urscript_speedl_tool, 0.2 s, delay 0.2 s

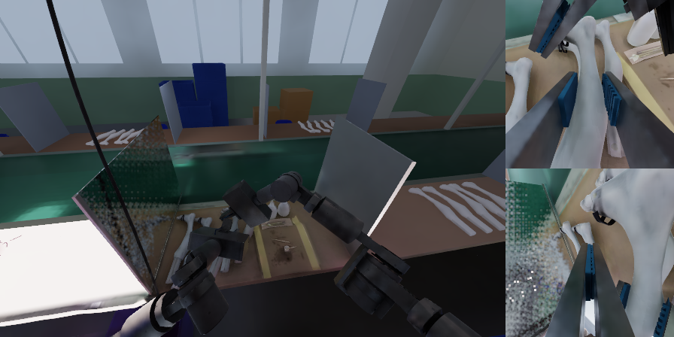R -99 495 413, -70 70 18, 65 71 -26, 0. L -66 512 363, 15 67 73, 98 0 -20, 26. Base. Camera 585, 0 57 82, 100 -1 0

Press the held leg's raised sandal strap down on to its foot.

speedl(in_tool([0.014, 0.018, 0.043, 0.04, 0.00, 0.04]), a=5) # right
rq_move(255) # right
speedl(in_tool([0.000, 0.000, 0.000, 0.00, 0.00, 0.00]), a=5) # left
rq_move(255) # left
set_base([0.000, 0.000, 0.00])
